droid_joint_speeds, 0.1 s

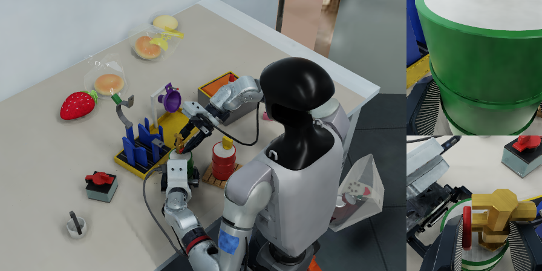R joints -70 -32 45 -10 57 51 26, 275 98 138, 7 86 -50, 100 -9 -2, 30. L joints 8 34 -3 -23 -28 14 -30, 268 105 56, 67 -71 -23, -71 -70 6, 65. Camera -424 649 1089, 52 -47 -72, -67 -74 0

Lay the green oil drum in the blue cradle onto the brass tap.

[0.26, 0.20, -0.33, -0.36, 0.44, 0.47, -1.05, 0.78, 0.26, -0.39, -0.23, -0.50, 0.30, 0.34, 0.85, 0.38]
